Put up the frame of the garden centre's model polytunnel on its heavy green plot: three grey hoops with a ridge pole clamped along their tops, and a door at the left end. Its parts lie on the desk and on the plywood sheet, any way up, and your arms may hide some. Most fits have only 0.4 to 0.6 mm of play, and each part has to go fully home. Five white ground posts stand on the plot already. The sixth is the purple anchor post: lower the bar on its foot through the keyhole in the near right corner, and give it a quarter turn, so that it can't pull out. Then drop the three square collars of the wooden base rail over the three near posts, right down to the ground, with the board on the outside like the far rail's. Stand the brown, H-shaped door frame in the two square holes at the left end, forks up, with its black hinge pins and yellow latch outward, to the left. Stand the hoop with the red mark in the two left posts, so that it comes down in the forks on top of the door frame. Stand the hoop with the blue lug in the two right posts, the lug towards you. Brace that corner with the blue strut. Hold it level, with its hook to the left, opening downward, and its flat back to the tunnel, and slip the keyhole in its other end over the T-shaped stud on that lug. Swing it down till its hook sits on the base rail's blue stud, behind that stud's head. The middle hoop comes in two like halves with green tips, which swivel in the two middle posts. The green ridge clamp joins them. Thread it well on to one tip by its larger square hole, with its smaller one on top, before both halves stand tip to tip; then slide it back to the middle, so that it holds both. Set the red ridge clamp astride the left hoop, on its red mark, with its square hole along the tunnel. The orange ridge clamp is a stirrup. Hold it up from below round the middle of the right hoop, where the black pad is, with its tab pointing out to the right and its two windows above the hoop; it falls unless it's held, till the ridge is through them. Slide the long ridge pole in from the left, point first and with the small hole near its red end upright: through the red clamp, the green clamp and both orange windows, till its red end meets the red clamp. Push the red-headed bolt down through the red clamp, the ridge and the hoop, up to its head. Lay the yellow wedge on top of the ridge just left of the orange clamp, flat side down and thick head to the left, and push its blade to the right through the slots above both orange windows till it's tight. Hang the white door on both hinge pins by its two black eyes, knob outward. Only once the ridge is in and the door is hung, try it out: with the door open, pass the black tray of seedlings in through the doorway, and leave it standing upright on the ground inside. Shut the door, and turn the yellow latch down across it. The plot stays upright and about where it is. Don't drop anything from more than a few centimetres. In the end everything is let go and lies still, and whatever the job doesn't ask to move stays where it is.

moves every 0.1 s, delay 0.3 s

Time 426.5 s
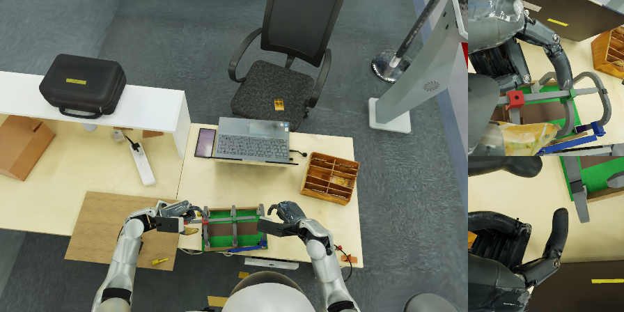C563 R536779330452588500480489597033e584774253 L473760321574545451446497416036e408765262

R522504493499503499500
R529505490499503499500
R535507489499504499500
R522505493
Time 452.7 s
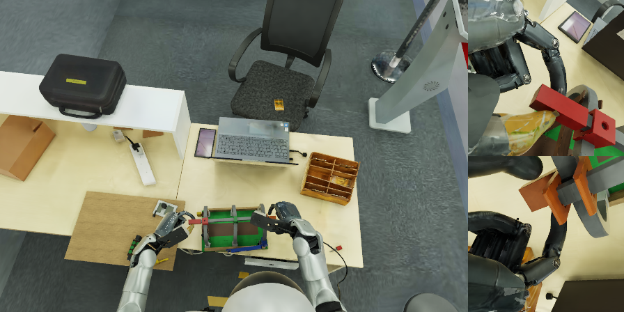C563 R536794336462592502495496600029e573775252 L464789332586550507507503400015e417773239

L500500500
L500500500500500500490
hold
hold
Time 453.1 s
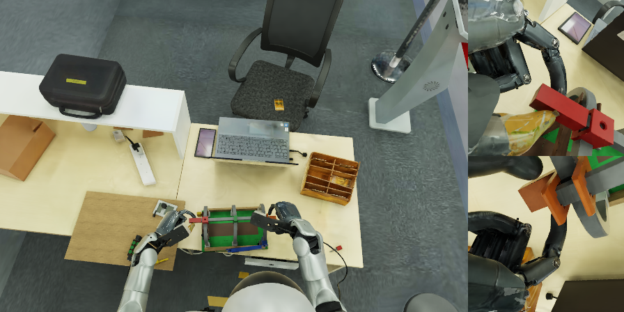C563 R536794336462592502495496600029e573775252 L464789333586550508508503400015e418773240

L501500500500500500514
L501500500500500500514
L501500499500500500511
hold
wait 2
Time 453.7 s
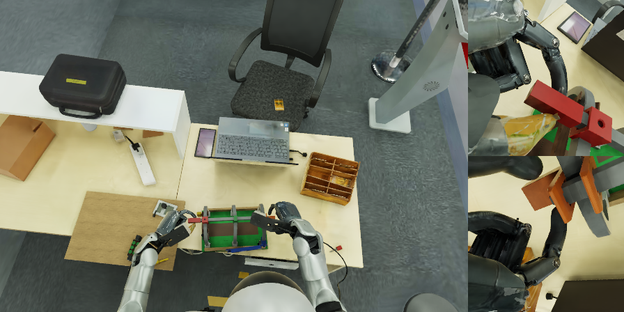C563 R536794336462592502495496600029e573775252 L465789333586550508508503400019e418773240

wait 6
L499499500
L499500500
L500500500
hold
hold
L500500500500500500477
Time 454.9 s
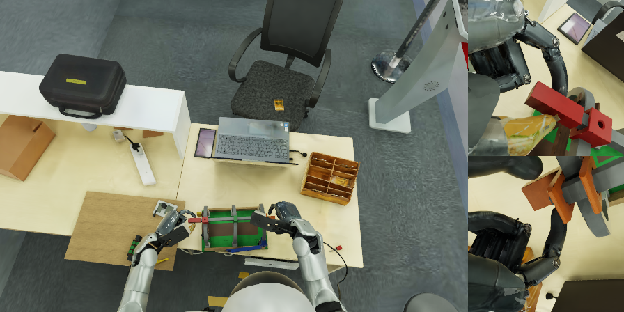C563 R536794336462592502495496600029e573775252 L464788333586550508508503400020e418773240

L500500500500500500477
L500500500500500500489
L500500500500500500489
L500500500500500500489
hold
